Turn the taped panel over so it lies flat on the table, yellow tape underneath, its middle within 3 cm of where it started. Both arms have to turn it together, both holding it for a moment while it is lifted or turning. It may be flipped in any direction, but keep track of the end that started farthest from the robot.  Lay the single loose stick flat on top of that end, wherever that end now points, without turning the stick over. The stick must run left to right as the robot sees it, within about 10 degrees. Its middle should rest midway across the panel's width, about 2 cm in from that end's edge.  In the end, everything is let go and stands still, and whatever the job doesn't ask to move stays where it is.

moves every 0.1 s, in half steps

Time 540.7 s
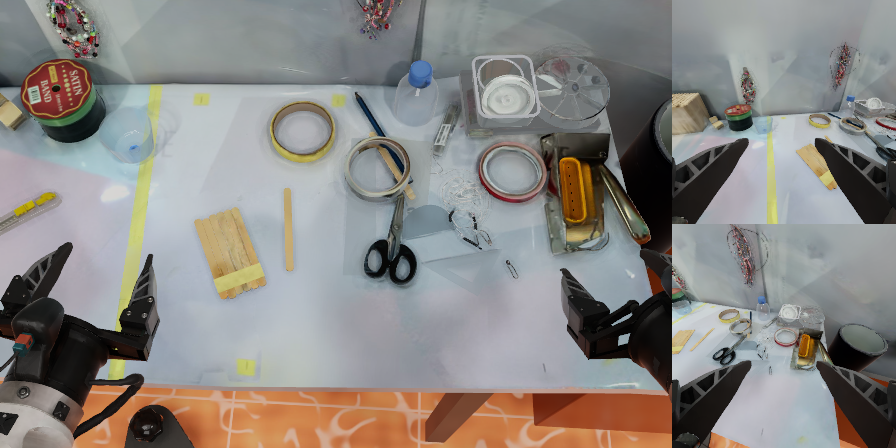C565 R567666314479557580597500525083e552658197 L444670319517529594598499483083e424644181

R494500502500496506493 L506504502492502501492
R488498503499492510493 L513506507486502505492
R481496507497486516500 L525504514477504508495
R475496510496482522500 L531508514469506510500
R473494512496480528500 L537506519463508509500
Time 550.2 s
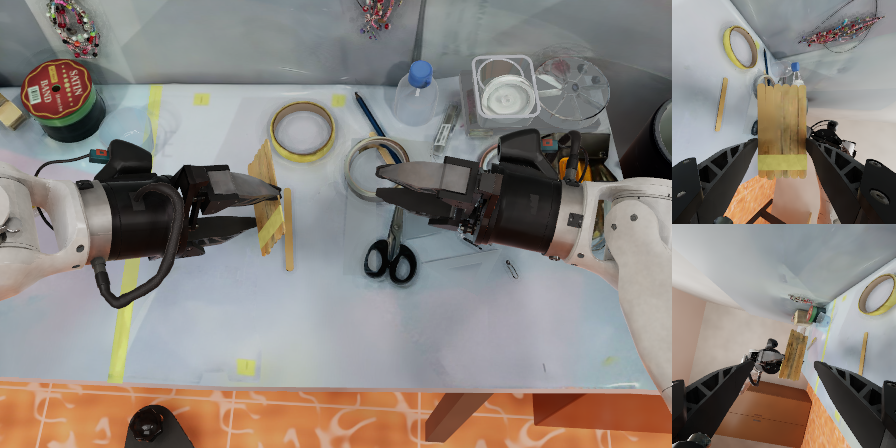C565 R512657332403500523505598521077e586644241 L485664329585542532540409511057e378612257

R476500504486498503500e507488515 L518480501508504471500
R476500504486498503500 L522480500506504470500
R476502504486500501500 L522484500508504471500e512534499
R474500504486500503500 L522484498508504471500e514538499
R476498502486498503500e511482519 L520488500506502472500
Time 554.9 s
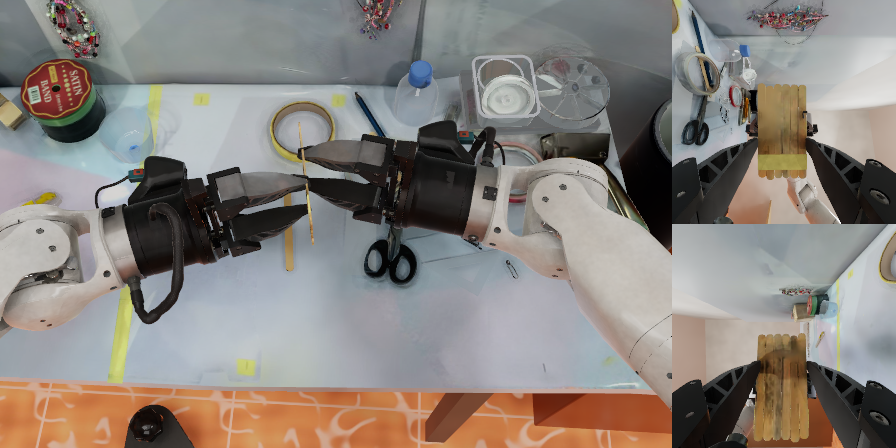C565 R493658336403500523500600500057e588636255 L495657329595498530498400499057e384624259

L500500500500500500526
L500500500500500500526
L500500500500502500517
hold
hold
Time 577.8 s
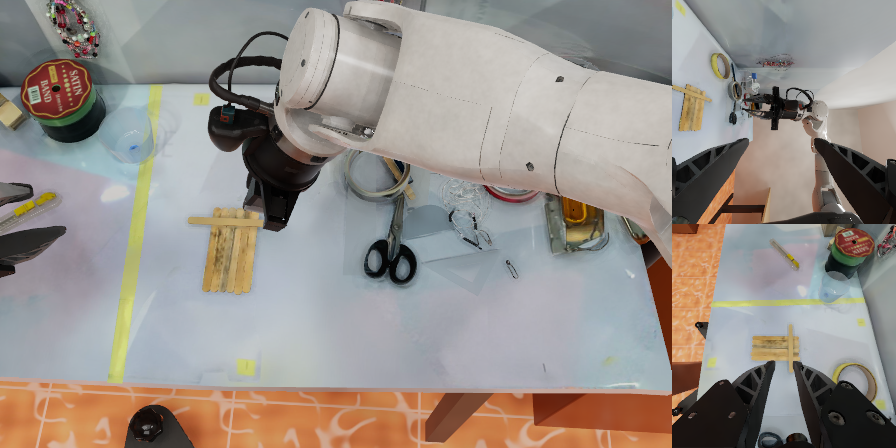C565 R479677338458591502505499600025e562588291 L437647319596498529498400499082e370600238

done
